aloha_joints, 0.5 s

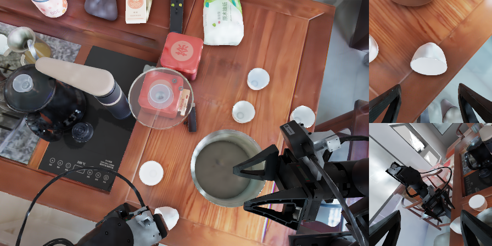R joints 25 59 18 40 -65 45, 163 -63 232, -1 100 -1, 70 0 -71, 73. L joints -59 46 24 -39 8 2, 84 122 69, 12 -49 -86, -90 -42 11, 71. Camera 173 38 630, 24 -2 -97, -6 -100 1
[-1.035, 0.808, 0.423, -0.673, 0.142, 0.031, 0.73, 0.444, 1.034, 0.317, 0.696, -1.135, 0.777, 0.74]

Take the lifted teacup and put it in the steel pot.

[-1.032, 0.778, 0.383, -0.599, 0.146, 0.213, 0.73, 0.444, 1.034, 0.317, 0.696, -1.135, 0.775, 0.73]
